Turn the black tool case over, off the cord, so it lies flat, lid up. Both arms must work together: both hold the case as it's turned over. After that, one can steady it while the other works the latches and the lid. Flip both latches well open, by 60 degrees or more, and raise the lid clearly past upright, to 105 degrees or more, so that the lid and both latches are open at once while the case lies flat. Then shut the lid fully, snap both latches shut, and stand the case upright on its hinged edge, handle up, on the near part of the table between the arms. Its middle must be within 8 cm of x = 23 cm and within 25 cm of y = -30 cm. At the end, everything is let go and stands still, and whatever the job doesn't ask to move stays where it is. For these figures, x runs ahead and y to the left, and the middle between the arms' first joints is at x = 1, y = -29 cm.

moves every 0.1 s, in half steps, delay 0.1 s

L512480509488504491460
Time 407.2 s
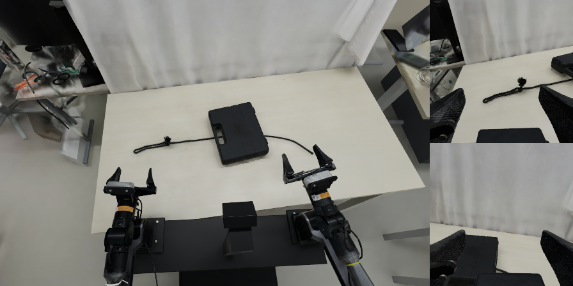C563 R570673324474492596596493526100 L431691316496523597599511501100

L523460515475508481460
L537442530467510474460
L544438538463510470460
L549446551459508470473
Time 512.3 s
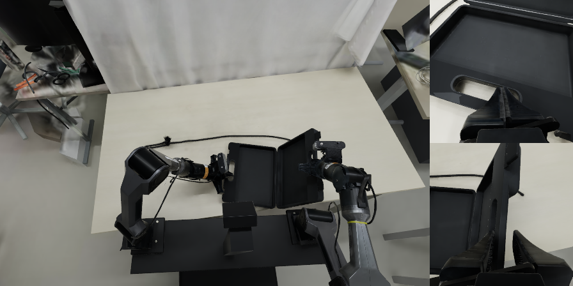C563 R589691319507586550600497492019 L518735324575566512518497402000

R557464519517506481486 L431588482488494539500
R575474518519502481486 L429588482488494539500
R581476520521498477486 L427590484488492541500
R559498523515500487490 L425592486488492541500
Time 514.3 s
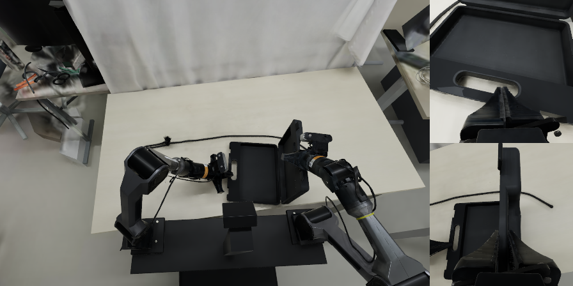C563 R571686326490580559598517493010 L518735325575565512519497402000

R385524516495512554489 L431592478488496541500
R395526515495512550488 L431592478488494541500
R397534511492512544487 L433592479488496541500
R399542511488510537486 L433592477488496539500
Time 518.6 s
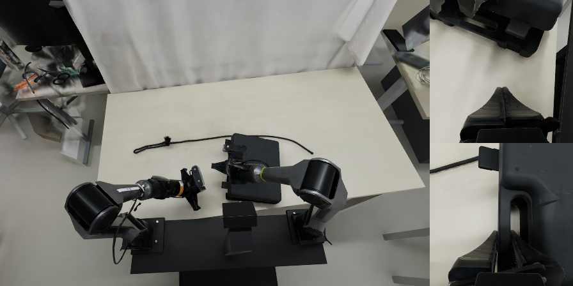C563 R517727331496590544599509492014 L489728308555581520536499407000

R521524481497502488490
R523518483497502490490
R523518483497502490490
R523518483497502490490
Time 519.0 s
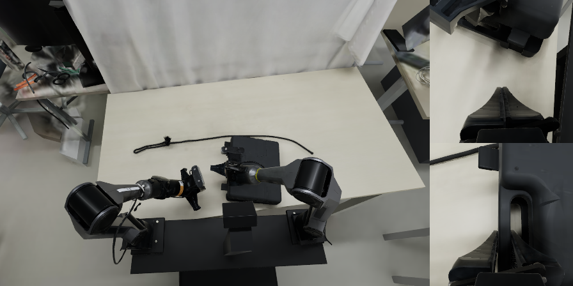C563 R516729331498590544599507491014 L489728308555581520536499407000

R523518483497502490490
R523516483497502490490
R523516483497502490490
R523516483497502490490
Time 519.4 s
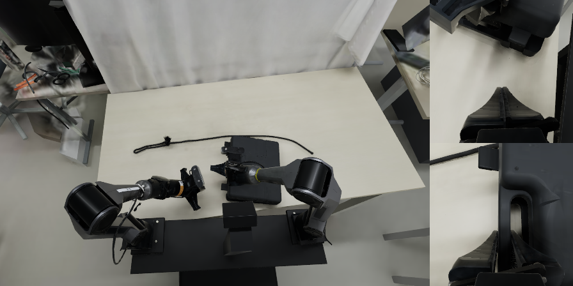C563 R516729331498590544599507491014 L489728308554581521536499407000

R515510489498500494514
R506504496498500496513
R502502498500500498510
R498500500
R499476490
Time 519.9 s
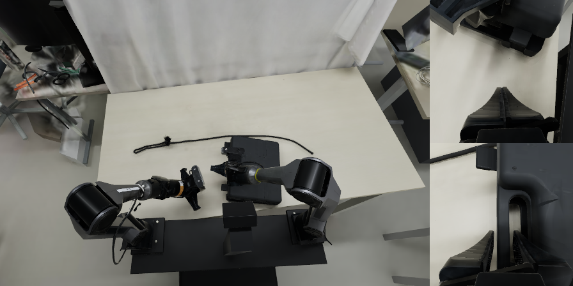C563 R517730331499590544599506490025 L489728308554581521536500407000

R499452480
R505432472500498500500
R505418472500496504500
R526420495497494514500
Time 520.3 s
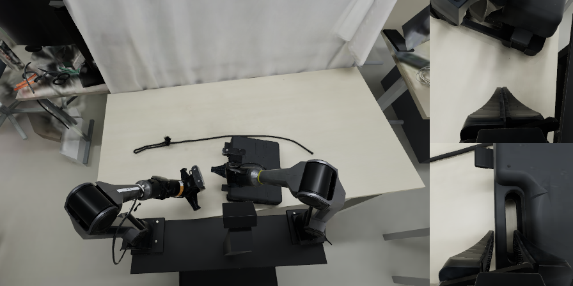C563 R518725327501591542599505489025 L489728308554581521536500407000

R545428514495492522500
R545448520497492520500
R553474519497492520500
R557490515499492522500
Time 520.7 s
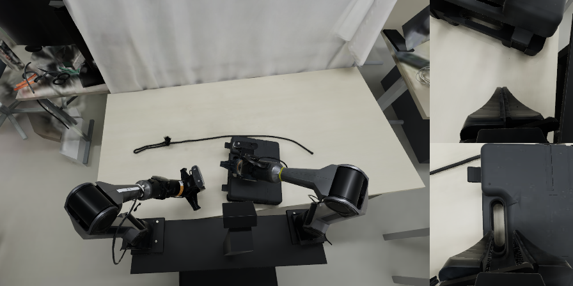C563 R526716328494592539599512488025 L489728308554581521536500407000

R549494513499492520500
R534516506499492514500
R520534501499492512500
R516546497500494508500
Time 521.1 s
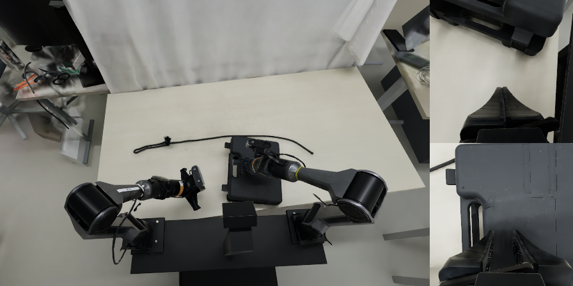C563 R535718328487593535598518488025 L489728308554581521536500407000

R514550497498496502500
R508534498
R518540493496496494500
R529542489495498490500
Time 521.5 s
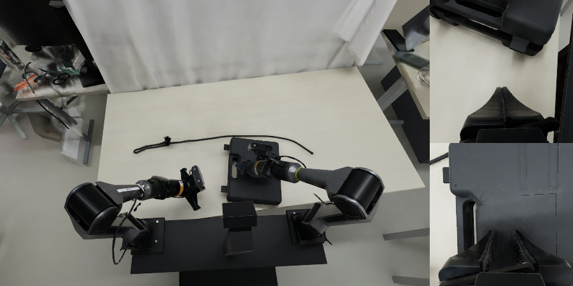C563 R536725328483592534597522489025 L489728308554581521536500407000

R533544486493498488500
R535538486493500488500
R541538482491500486500
R543538480491500484500
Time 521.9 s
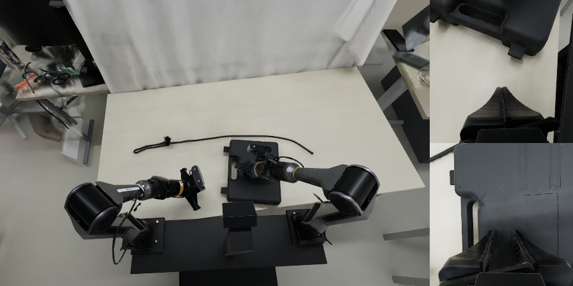C563 R535727328481592534597524490025 L489728308554581521536500407000

R545540480491500484500
R547542478491500484500
R549544476489500481500
R553546475487500479500
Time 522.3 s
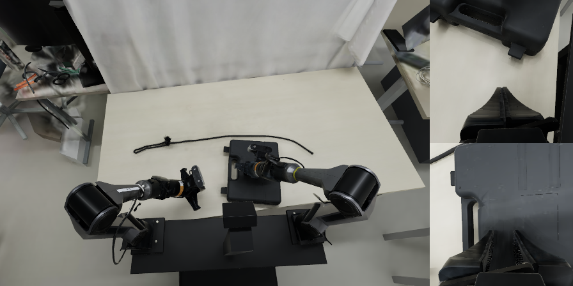C563 R535727328481592535596525489025 L489728308554581521536500407000

R553546475487500479500
R553546475487500479500
R553546475487500479500
R551546475487500479500
R553546475487500479500
R553546475487500479500
R551546475487500479500
R551546475487500479500
R553546475487498479500
R551544477487498479500 L530502502
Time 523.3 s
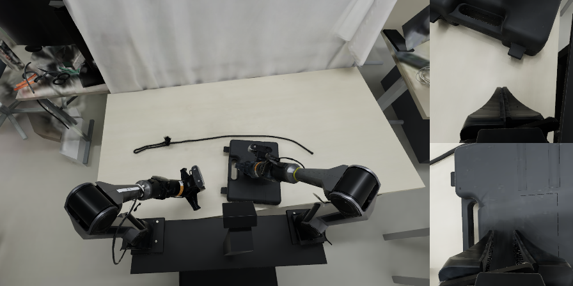C563 R535727328480591535596525489025 L489728308554581521536500407000

R547542476489498479500 L560506505500500498500
R547542476489498481500 L572508508
R545540478489500481500 L574520500
R543538480489500481500 L573532490498500504500
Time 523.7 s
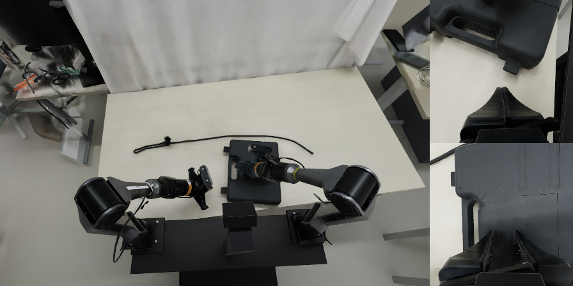C563 R535727328480591535596525489025 L498728309556580521536500407000

R543538480489500483500 L555530487
R541536480489500483500 L524540491498498506500
R537534482491500484500 L498552496496498506500
R537534482491498484500 L492558498498500506500
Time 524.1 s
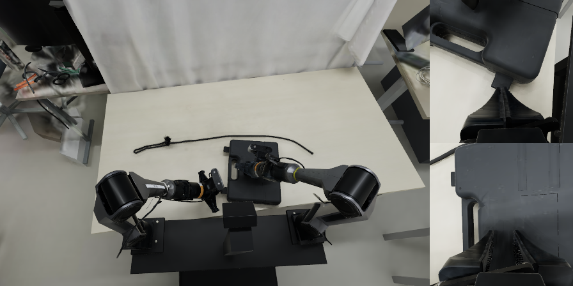C563 R535727328480591535596525489025 L506733307554582520536500407000

R539534482491500484500 L494554496
R539534482491498484500 L500544498
R539536482491500484500 L506538498500502498500
R539536482491498484500 L518522497500502496500
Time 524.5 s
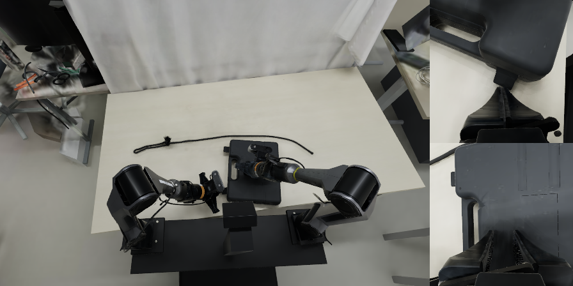C563 R535727328480591535596525489025 L506740308553582521536500407000

R539534482491500484500 L530508498502504494500
R539534482491498484500 L526502497
R539536482489498483500 L532496498502504494500
R539536482491498484500 L538490498503506490500
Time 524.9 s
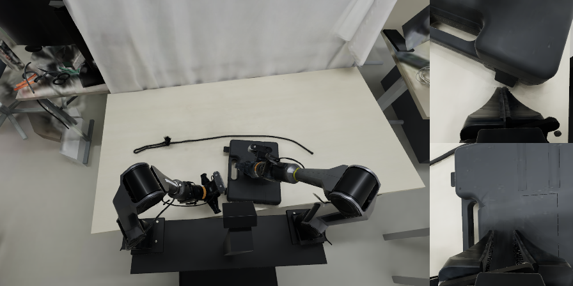C563 R535727328480591536596525489025 L507742308554582521537500407000

R539534482491498484500 L542486498503506490500
R539534482491500484500 L538486498505506488500
R539536480491500484500 L540482500505506488500
R539536480489500483500 L544480500505506486500
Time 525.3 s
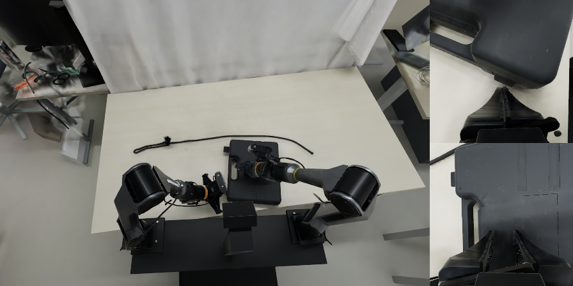C563 R535727328480591536596525489025 L509742307553582521536500407000

R537534480489498483500 L548478500505506484500
R537534480489500485500 L550476501505506484500
R539536482491498484500 L552472501505506482500
R537534482491500484500 L548474500505506482500
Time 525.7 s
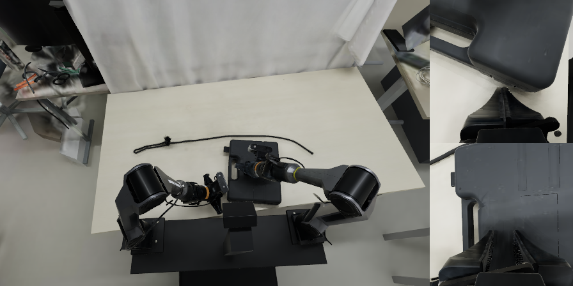C563 R535727328480591535596525490025 L510742307553582520536500407000

R537534480489500485500 L548474502507506482500
R535534480489500485500 L546474502507506482500
R535534480491500486500 L546474502505506482500
R535534480491500486500 L544474502505508482500
